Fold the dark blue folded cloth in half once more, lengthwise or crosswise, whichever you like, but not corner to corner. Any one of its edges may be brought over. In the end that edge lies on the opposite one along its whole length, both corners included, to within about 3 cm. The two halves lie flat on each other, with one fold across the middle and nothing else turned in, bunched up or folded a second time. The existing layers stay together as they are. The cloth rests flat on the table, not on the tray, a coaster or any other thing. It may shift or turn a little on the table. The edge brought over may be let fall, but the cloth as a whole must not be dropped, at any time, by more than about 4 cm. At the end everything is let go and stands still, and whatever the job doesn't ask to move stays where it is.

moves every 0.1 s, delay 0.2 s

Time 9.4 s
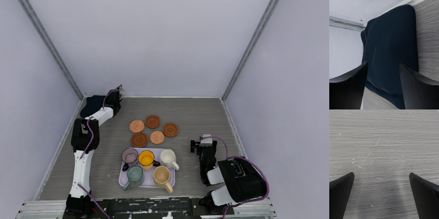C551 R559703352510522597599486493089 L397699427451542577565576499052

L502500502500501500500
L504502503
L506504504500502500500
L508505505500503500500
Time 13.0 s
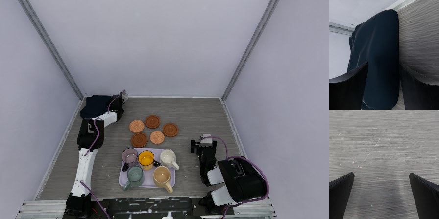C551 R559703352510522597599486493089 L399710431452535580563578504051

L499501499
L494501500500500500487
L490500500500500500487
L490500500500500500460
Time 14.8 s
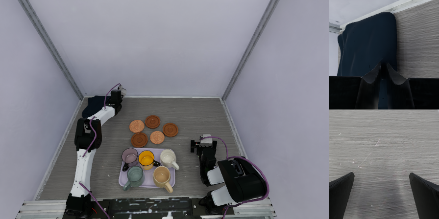C551 R559703352510522597599486493089 L406704431465551579583555501009

L517452495501499466492
L515453494501499466492
L514452494502500466492
L512459494502500474492
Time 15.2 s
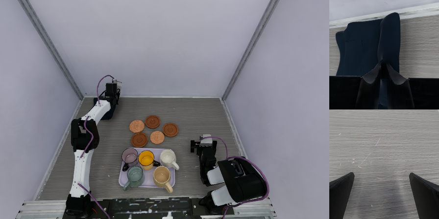C551 R559703352510522597599486493089 L409695431479560578596529503009

L511467494502500483492
L510471495503500490492
L510472497504501493492
L508471499505501495492
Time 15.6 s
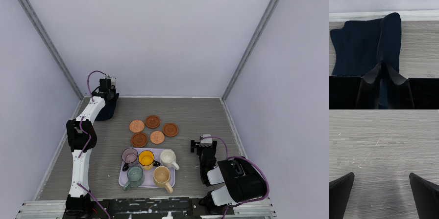C551 R559703352510522597599486493089 L410692430489564576599512505009

L507470499505501496492
L506470500506500496492
L505469500506500496492
L505469500506500496492
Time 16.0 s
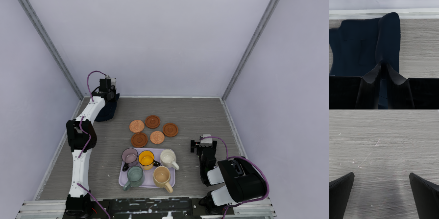C551 R559703352510522597599486493089 L410693430490565576599511504009

L505469500506500497492
L505469500506500497492
L505469500506500497492
L505469500506500497492
L505469500506500497492
L505471500506500497492
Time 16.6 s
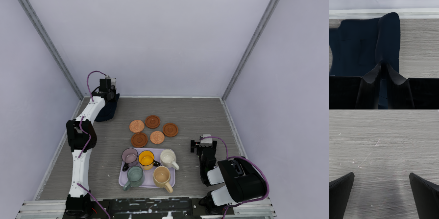C551 R559703352510522597599486493089 L410692429490564576599510504009

L504478500504501498492
L504490501
L504503501
L503506501
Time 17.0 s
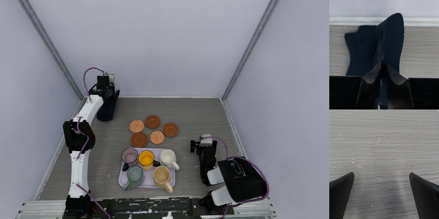C551 R559703352510522597599486493089 L411684429491560579600508505009

L502506501
L502506501
L502506501
L502506501
L502506501
L502506501
L502500501499500492492
L502493500499500484492
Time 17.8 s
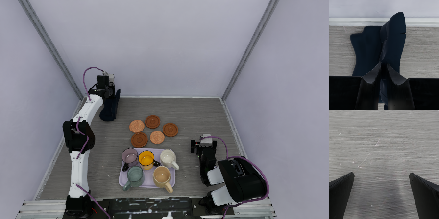C551 R559703352510522597599486493089 L411683429492560579600508505009

L501490500499500476492
L496491501498499473492
L491496501497499471492
L491500501497500470492
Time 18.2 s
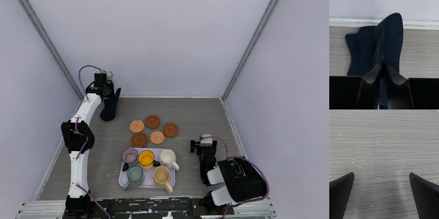C551 R559703352510522597599486493089 L412678429502560580599491505009

L491509501496501469492
L490516501495502469492
L486519502496502468492
L483520502497502468492
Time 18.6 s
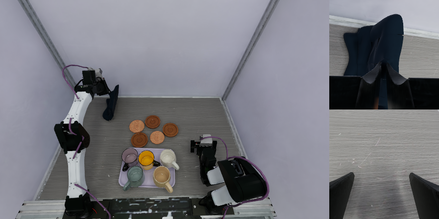C551 R559703352510522597599486493089 L408673429516557580593465507009

L479521503498502468492
L478526504498503468492
L476533504498503468492
L475539504498503468492
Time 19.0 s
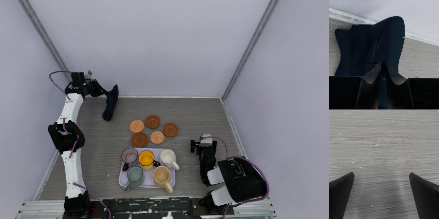C551 R559703352510522597599486493089 L400674429531551580579440508009

L475542503498503468492
L474541502499503468492
L473541501500504469492
L471541500500504469492
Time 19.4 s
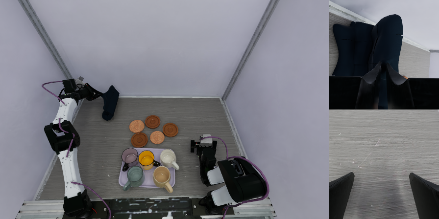C551 R559703352510522597599486493089 L391682430543541580559420509009

L472538500500503470492
L474534499500503472492
L479523499502503477492
L485514499503504481492
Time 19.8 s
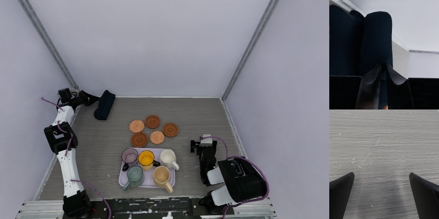C551 R559703352510522597599486493089 L382694430552529581533406512009

L493510498503504488492
L496507498502503493492
L496507497501502500524
L496509497501502506524
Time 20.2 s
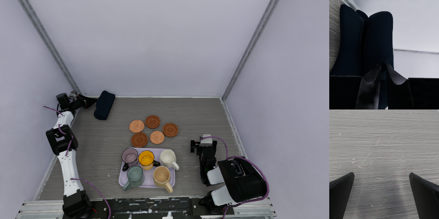C551 R559703352510522597599486493089 L379696431557519580519402509009

L495511497501501514540
L496516496500501521521
L496519496498500525525
L496515496498500528513
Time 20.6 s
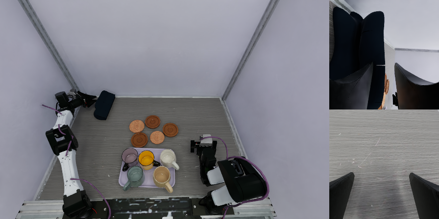C551 R559703352510522597599486493089 L378694431556521580527404506049

L494510496499501530517
L493509494499501531509
L492508492499501531506
L489516489496501531500
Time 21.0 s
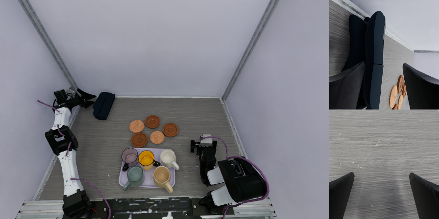C551 R559703352510522597599486493089 L375692431548533582551414505069

L487507486496501531500
L485492485498501532500
L489477481500501532500
L493466477500502533500
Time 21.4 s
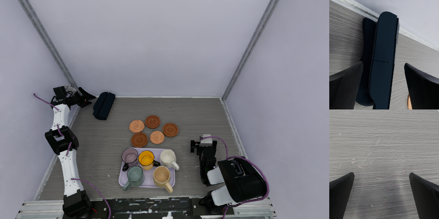C551 R559703352510522597599486493089 L372695429537547580571430508069

L500460474501502533500
L503459475502502534500
L506473476500502531500
L505482480500501529500
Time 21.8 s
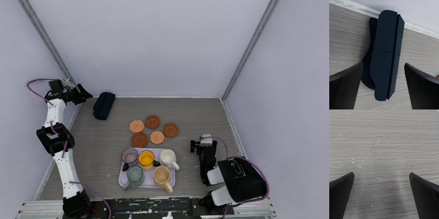C551 R559703352510522597599486493089 L373681421523556580588453508069

L500497489500501521500
L496508494499500514500
L493512499499500508500
L493513499498500505500
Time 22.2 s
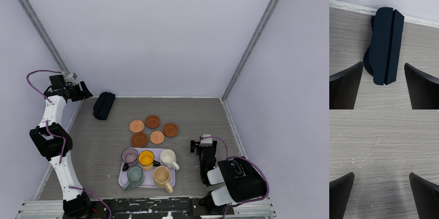C551 R559703352510522597599486493089 L377673417513559580596472505069

L495511499499500504500
L496511499499501504500
L496511499499501503500
L496510499499501503500
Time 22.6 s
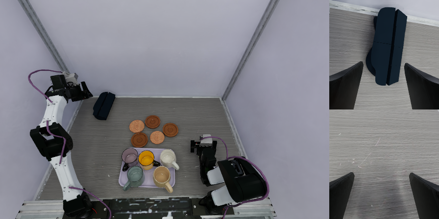C551 R559703352510522597599486493089 L376674417511559580596474506069

L497510499499501503500
L497510499499501503500
L497510499499501503500
L497510499
L497510499
L497509499
L498506500
